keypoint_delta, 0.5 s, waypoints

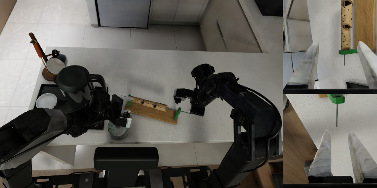R 279 686 325, 0 99 14, 24 -14 96, 24. L 7 680 322, 73 48 49, -15 81 -57, 55. Camera 871, 8 87 48, 100 -9 0

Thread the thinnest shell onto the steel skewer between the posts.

R499498500501501496503499504 L500501499500502500500494504
